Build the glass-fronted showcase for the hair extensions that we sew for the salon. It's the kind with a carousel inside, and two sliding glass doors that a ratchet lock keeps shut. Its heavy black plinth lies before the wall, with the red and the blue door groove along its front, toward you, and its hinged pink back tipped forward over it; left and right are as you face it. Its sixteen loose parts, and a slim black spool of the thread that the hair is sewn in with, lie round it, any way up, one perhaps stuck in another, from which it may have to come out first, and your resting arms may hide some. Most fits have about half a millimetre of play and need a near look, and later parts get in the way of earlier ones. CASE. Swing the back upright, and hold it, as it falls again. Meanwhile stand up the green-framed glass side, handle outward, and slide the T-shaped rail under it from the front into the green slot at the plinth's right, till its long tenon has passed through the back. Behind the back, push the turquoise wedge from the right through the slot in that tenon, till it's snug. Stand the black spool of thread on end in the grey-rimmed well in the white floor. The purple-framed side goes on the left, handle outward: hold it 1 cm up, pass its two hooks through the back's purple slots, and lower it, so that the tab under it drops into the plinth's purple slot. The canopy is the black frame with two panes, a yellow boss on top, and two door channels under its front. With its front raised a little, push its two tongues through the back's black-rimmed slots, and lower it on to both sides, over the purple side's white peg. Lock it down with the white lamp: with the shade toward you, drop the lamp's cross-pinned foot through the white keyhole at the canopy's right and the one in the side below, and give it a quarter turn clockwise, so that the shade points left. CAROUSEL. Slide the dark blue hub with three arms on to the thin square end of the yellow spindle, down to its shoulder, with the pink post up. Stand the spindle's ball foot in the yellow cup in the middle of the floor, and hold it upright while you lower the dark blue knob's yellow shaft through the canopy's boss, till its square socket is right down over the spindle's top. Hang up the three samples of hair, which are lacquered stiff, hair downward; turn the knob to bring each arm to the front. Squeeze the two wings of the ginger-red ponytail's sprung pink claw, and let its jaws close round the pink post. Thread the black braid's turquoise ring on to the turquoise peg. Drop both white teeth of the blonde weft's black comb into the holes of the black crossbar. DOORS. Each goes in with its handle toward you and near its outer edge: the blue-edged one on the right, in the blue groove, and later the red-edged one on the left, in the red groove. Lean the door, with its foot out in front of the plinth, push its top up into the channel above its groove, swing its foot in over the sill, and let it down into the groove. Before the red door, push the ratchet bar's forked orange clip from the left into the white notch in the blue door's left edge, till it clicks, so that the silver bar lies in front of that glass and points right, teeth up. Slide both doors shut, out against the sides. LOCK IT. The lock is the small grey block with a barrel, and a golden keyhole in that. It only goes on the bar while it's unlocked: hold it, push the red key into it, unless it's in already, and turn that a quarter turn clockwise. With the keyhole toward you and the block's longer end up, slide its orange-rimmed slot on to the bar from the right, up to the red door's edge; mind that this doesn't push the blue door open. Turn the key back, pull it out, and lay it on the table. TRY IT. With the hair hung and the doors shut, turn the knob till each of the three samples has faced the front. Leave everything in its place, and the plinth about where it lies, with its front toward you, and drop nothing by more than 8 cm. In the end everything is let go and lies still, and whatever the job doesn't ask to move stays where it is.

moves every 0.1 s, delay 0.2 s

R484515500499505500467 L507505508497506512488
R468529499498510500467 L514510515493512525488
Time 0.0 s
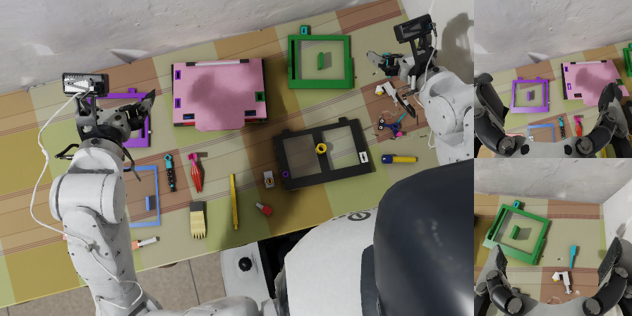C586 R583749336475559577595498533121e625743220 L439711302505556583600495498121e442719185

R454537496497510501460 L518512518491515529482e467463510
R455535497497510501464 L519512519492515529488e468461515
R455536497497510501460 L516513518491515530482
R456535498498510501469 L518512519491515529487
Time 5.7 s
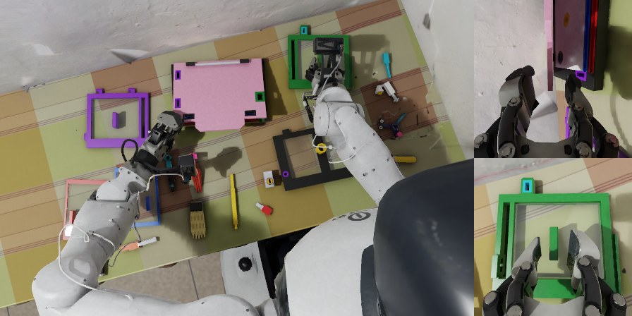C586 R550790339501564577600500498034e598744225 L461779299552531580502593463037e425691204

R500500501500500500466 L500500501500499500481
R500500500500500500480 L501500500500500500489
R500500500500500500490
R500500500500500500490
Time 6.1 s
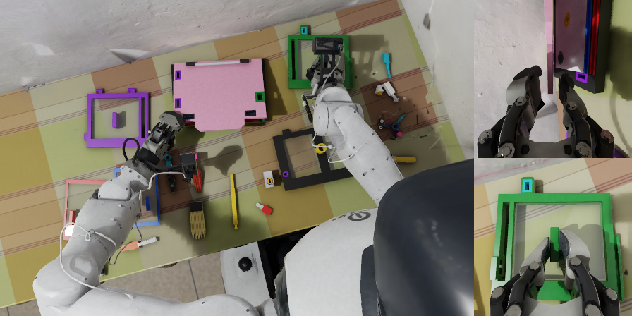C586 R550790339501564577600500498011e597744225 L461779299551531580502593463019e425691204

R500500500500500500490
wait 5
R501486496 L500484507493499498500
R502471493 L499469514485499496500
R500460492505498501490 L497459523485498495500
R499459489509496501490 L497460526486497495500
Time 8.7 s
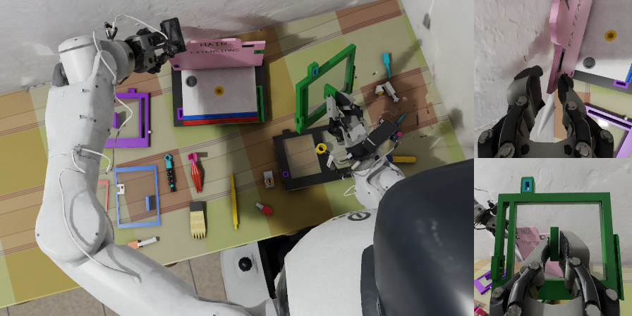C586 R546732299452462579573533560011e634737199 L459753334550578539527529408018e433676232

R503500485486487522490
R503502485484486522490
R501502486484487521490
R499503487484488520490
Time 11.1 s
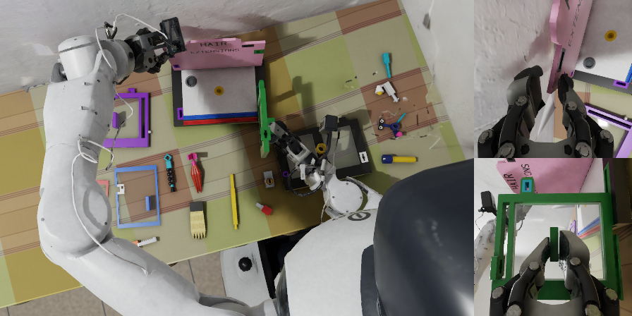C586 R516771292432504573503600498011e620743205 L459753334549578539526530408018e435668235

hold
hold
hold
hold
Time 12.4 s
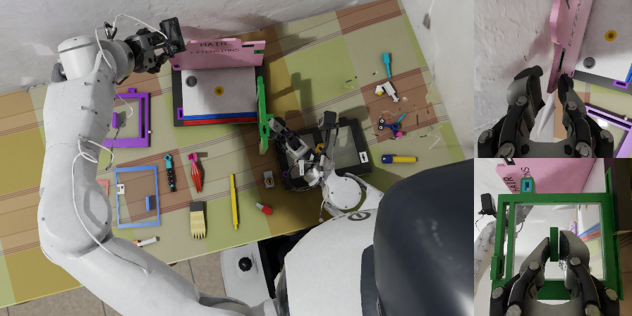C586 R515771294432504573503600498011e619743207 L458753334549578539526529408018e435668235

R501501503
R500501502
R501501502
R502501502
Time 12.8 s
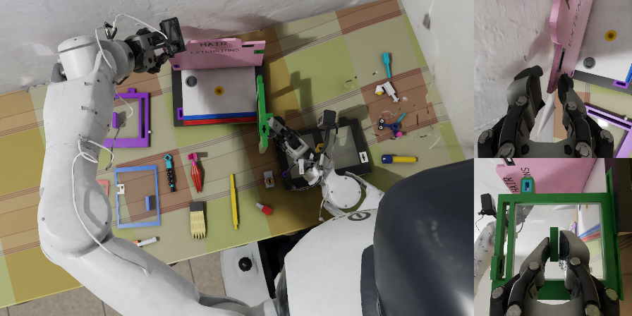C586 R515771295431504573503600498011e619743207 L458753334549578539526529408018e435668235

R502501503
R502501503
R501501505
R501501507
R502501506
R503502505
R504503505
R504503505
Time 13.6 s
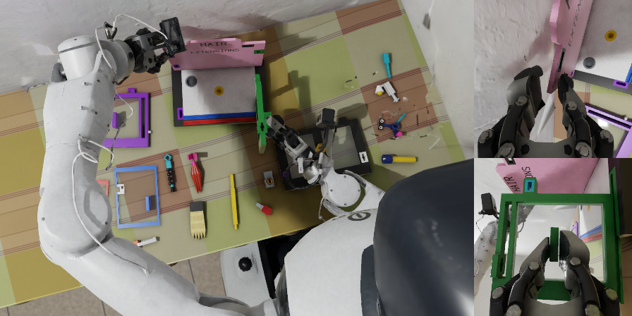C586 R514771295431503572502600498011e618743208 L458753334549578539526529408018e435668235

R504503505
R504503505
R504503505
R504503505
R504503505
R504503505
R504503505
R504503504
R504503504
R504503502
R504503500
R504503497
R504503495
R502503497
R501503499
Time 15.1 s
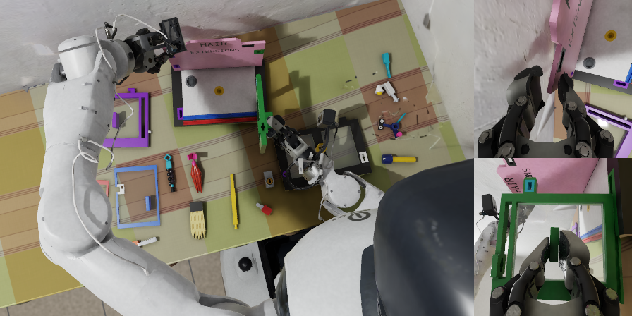C586 R515771295432503573503600498011e618743208 L458753334549578539526529408018e435668235

R501503500
R501503501
R500503501
R500503501
R501503501
R502503500
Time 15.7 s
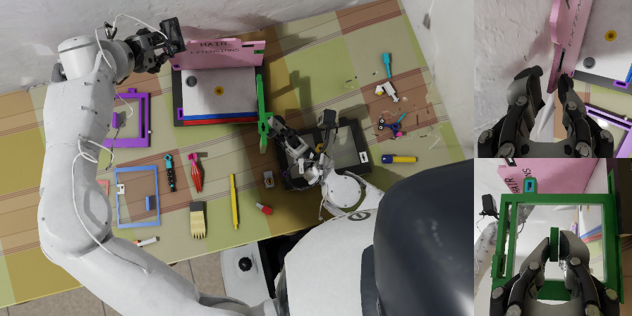C586 R515771295432503573503600498011e619743207 L458753334549578539526529408018e435668235

R502503500
R503503501
R502503501
R501503501
R501502503
R501502505
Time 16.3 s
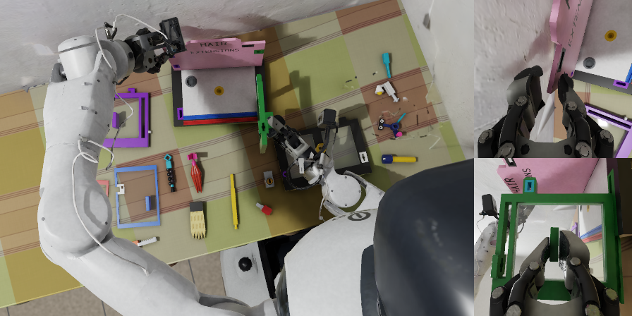C586 R515771295431503573502600498011e619743208 L458753334549578539526529408018e435668235

R501502505
R501502505
R502502505
R502502505
R502502505
R502502505
R502502505
R502502505
R502502505
R502502505
R502502505
R502502505
R502502505
R502503503
R502503500
R502503498
R502503495
R502502497
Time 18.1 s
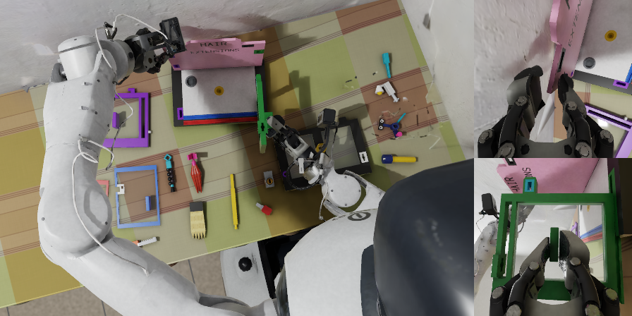C586 R515771295431503573503600499011e619743208 L458753334549578539526529408018e435668235

R500502498
R500502500
hold
R499502500
R498502501
R499502500
R501502500
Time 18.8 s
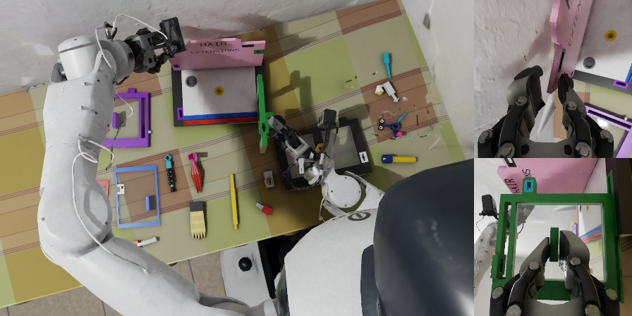C586 R515771296432503573503600498011e619743207 L458753334549578539526529408018e435668235

R502502500
R503502500
R501502500
R500502501
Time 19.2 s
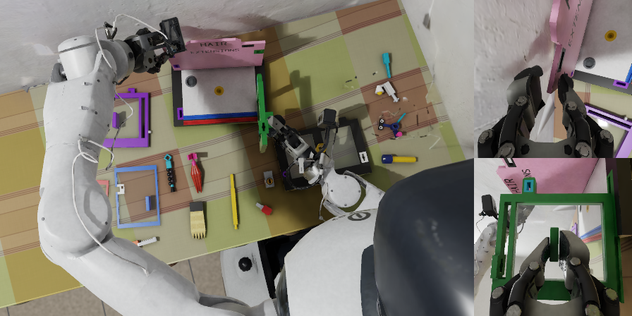C586 R515771296432503573503600498011e618743208 L458753334549578539526529408018e435668235

R500501503
R500501504
R500501504
R500501504
R501501504
R501501504
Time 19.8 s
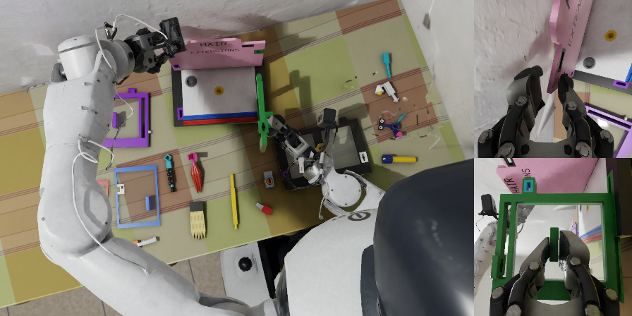C586 R515771296431503573503600498011e619743208 L458753334549578539526529408018e435668235

R501501504
R501501504
R501501504
R501501504
R501501504
R501501504
R501501504
R501501504
R501501504
R501502502
R501502500
R502502498
R502502496
R501502496
R500502497
R500502497
R500502497
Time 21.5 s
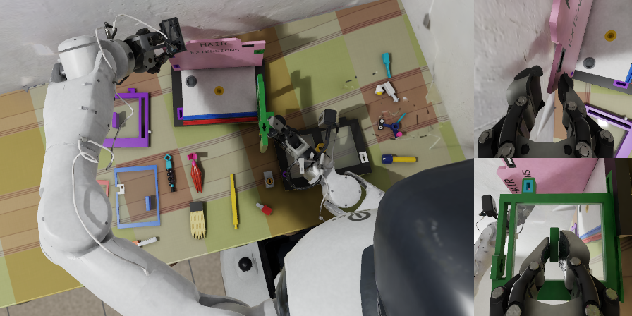C586 R516771295432503573503600498011e619743207 L458753334549578539526529408018e435668235

R500502498
R499502498
R499502498
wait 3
R500501499
R500501499501500501490
hold
R500500500502500500490
R501500501
R501500503
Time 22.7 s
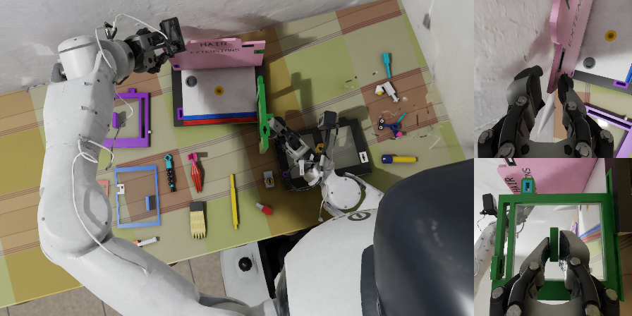C586 R515772294432502573502600500011e618743207 L458753334549578539526529408018e435668235

R500500503
R501500503
R501500503
R502500504
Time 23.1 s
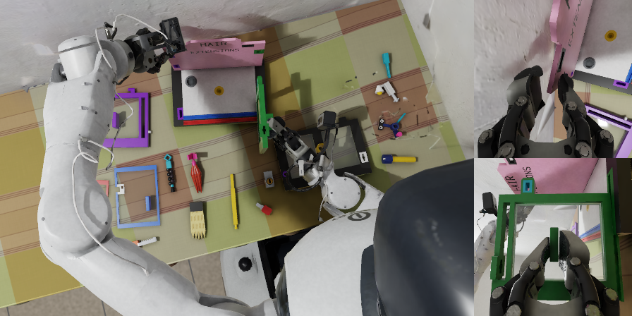C586 R515771295431501573502600500011e618743208 L458753334549578539526529408018e435668235

R502500504
R502500505
R502500505
R502500506
R502500505
R502501505
R503501505
R503501505
R503501505
R503501505
R503501505
R503501505
R503501505
R503501505
R503501505
R503501505
R503501505
R504501505
R504501505
R505501505
R506501505
R506501505
R505501506
R505501506
R505501506
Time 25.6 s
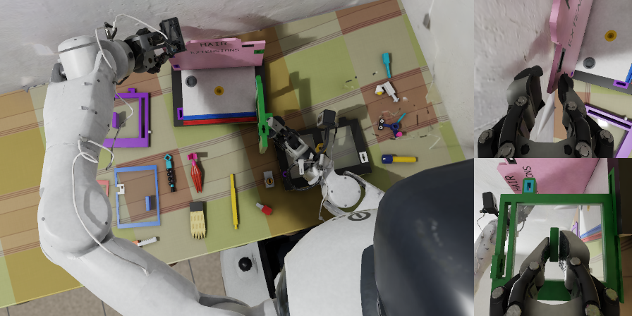C586 R515771295431501572502600500011e618743208 L458753334549578539526529408018e435668235

R505501506
R505501506
R505501506
R505501506
R505501506
R505501506
R505501506
R505501506
R505501506
R505501506
R505501506
R505500504
R505500503
R505500502
R504500500
R503500499
R503500498
R502500499
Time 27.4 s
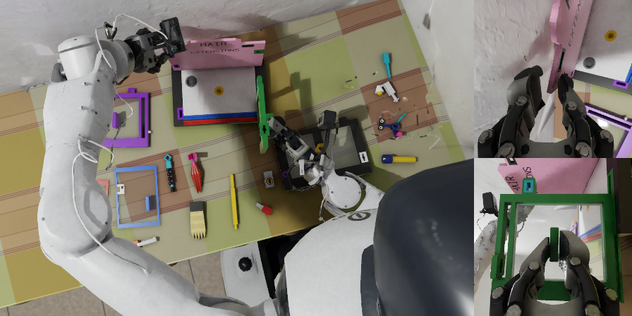C586 R516771295431501573502600500011e619743208 L458753334549578539526529408018e435668235

R502500500
R502500501
R502500501
R502500502
R501500503
R501500503
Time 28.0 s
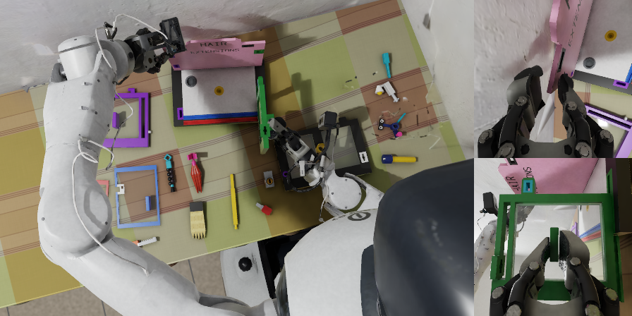C586 R516771294432501573502600500011e619743207 L458753334549578539526529408018e435668235

R501500504
R501500505
R501500505
R501500505
R501500505
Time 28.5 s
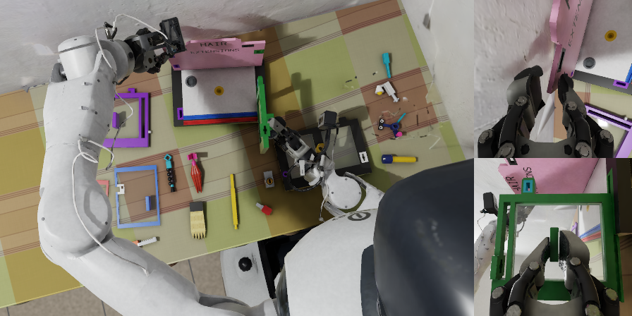C586 R516771295431501573502600500011e619743208 L458753334549578539526529408018e435668235

R502500506
R502500507
R502500507
R502500506
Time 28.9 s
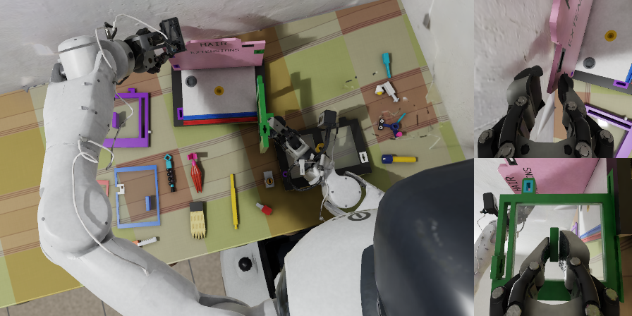C586 R516771295431501573502600500011e619743208 L458753334549578539526529408018e435668235

R502500505
R502500505
R502500505
R501500503
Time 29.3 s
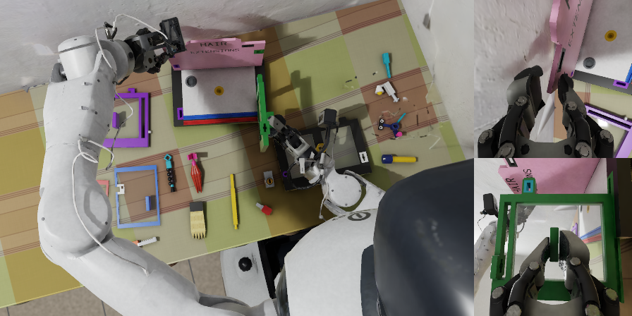C586 R516771296431501573502600500011e619743208 L458753334549578539526529408018e435668235

R501500502
R501500502
hold
R500500504
R500500507
R500500508499501500490
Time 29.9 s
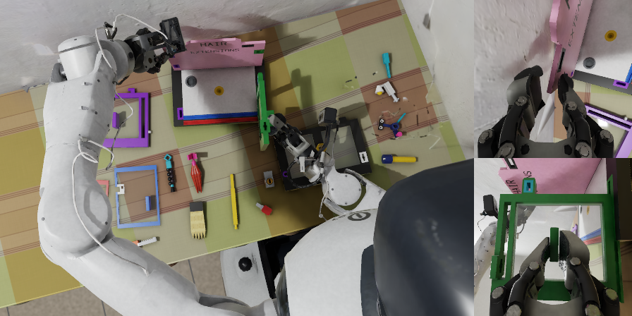C586 R516771297432501573502600500011e618744209 L458753334549578539526529408018e435668235

R499500508
R499500511
R498500514
R498499514
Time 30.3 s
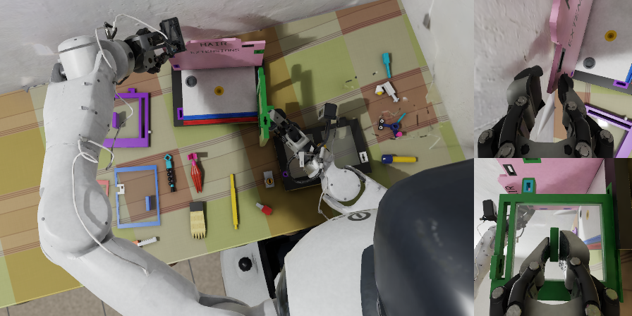C586 R516771301432502574502600499011e617744211 L458753334549578539526529408018e435668235

R498499512
R499500509
R499500505
R499499504
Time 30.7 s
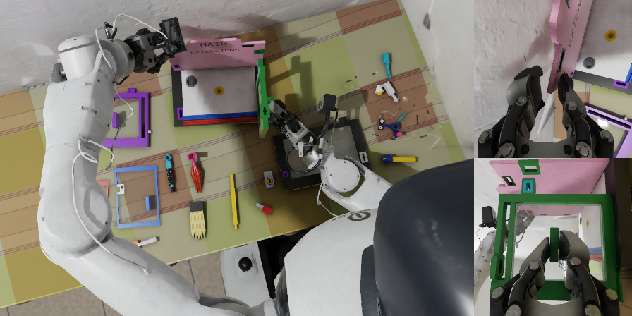C586 R516771306432502574502600499011e616745214 L458753334549578539526529408018e435668235

R499499505
R499500506
R499500507
R499499506
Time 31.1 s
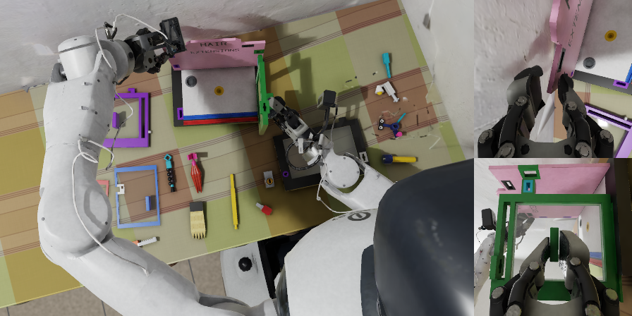C586 R515771309432502574502600499011e615745216 L458753334549578539526529408018e435668235

R499499503
hold
hold
hold
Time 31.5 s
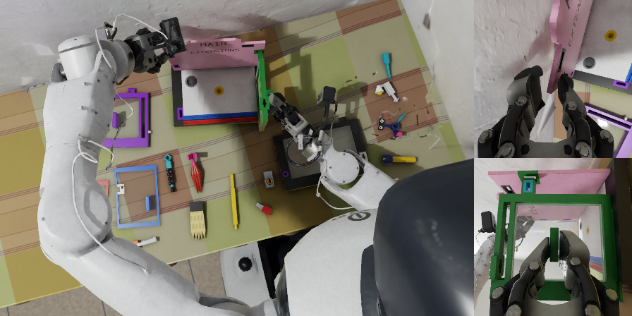C586 R515771310432502574502600499011e615745217 L458753334549578539526529408018e435668235

hold
R499499500500500499490
R499499501
R499499503
R499500504
R499500504
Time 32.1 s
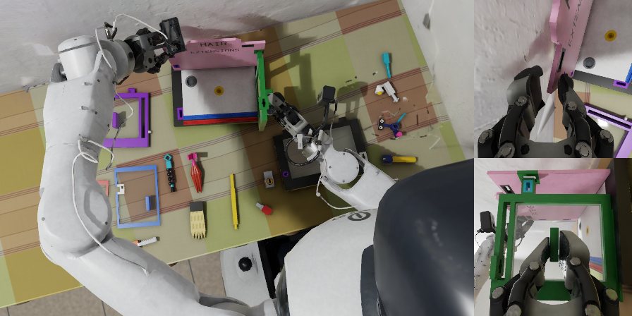C586 R515771310432503574503600499011e614745217 L458753334549578539526529408018e435668235

R499500507
R499500509
R499500508
R499500506
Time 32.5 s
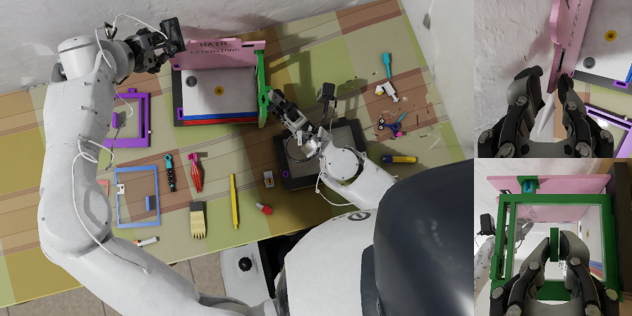C586 R515771313433502574503600499011e614745219 L458753334549578539526529408018e435668235

R499500506
R499500507
R499500506
R500500505
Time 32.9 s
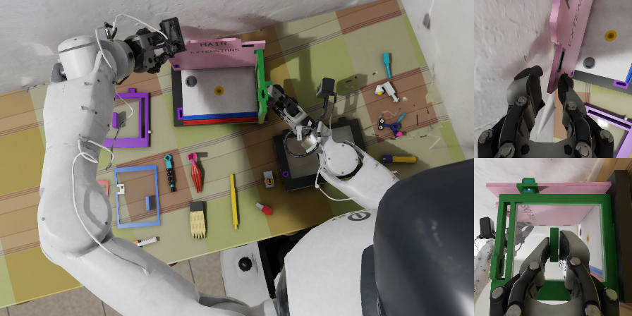C586 R515771316433502574503600499011e613745220 L458753334549578539526529408018e435668235

R500500504
R500500502
hold
hold
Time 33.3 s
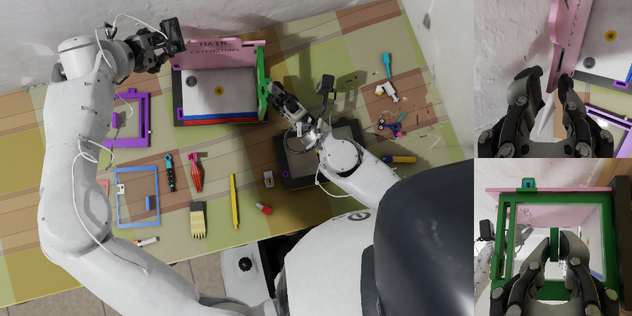C586 R515771317432502574503600499011e612745222 L458753334549578539526529408018e435668235

hold
R500500501500500500526 L500500500500500500518
R500500501500500500526 L500500500500500500518
R499499500500500500520 L500500500500500500511
R498498499501500500505
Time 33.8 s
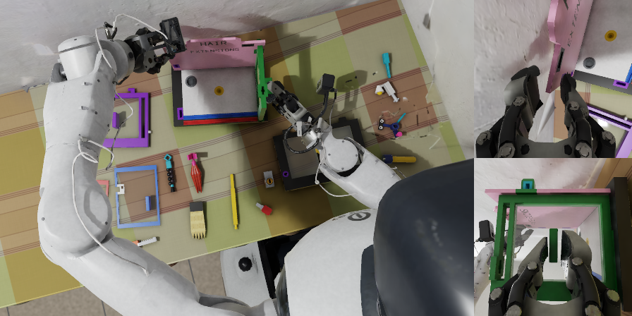C586 R515772318433503574503600499032e612745222 L458753334549578539526529408034e435668235

R498498499
R498499498
hold
hold
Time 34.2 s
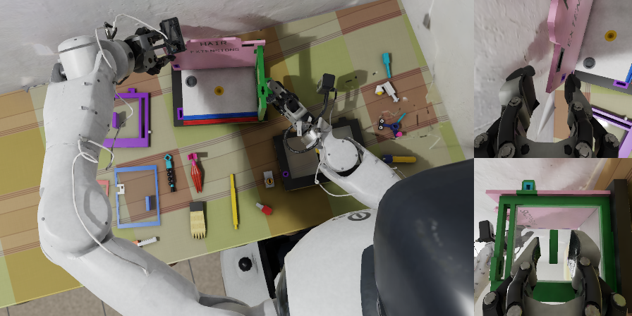C586 R515772318433502574503600500036e613745221 L458753334549578539526529408036e434668234

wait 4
R509500490 L496491496501496500500
R519500481 L491482491501492499500
R520502487499503492500 L487476489501491499500
R516501499499506486500 L487476489501491500500
R511493513500510481500 L494485494501495500500
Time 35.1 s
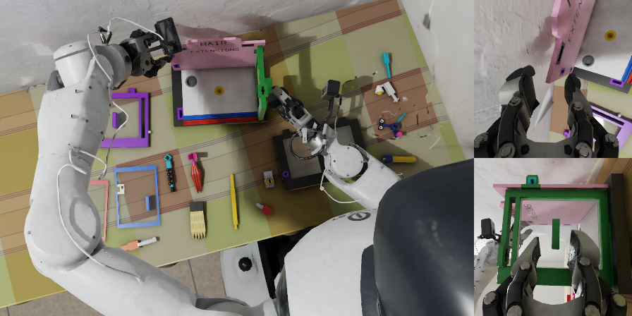C586 R520773313434507575509600499036e616745218 L455748332546578544535530411036e431665229

R509495521500512475500 L499494498
R504489524500512475500
R503488526500512475500
R503488527501512475500 Le502495503
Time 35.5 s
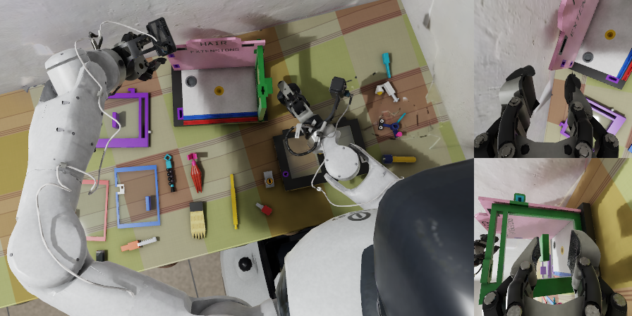C586 R525772320454529584543590492036e614745217 L453744330544577546538530413036e428663225

R503489527501512474500e461499518 Le502494503
R499492516501507486500e474498510
R497495505
R501502501
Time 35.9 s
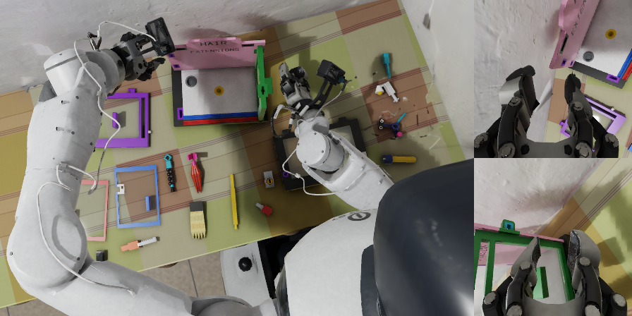C586 R526768329479540589567572484036e604745222 L453744330543577546539531413036e429662225

hold
hold
hold
hold
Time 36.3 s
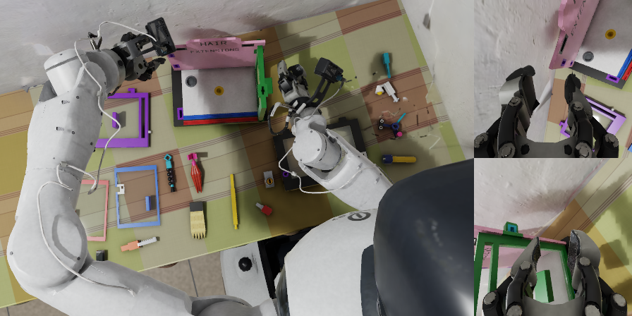C586 R526769329479540589568572484036e602745223 L453744330543577546539530413036e429661225

hold
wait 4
R499501504501496495500
R498502506503493491500
R498501507504492490500
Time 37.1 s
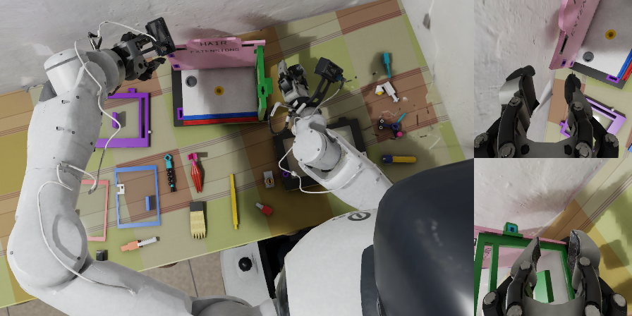C586 R526769329478540589570570485036e604745225 L453744330544577546539530413036e429661225

R497502505504492491500
R497501506504493491500
R496502505504493491500
R497500504503495493500
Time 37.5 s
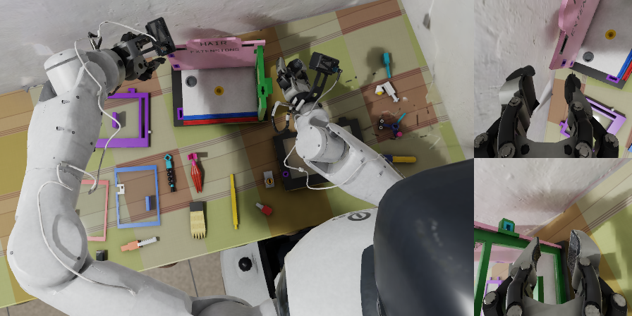C586 R525770332474539588580560497036e608745231 L453744330544577546539530413036e429661225

R499501502501498497500
Re498501497
Re498501495
R500501498
